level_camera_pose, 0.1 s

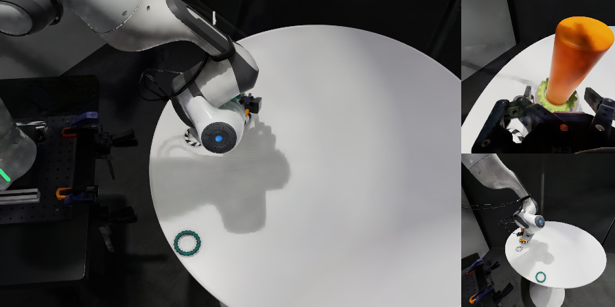R 0 1124 845, 7 63 77, 100 1 -9, 88. Camera 1210, 0 86 51, 100 0 0
R500781461507563577600501491088

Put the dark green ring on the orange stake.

R501782461507565576600500490088
